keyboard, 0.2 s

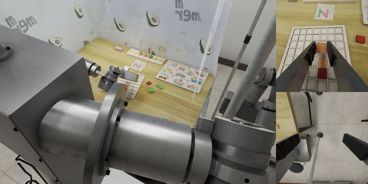R 405 730 491, 0 100 4, 87 2 -50, 96. L -72 831 921, 14 74 65, 95 9 -30, 23. Camera 890, -1 72 69, 100 1 0

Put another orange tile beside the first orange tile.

L> f4 x11
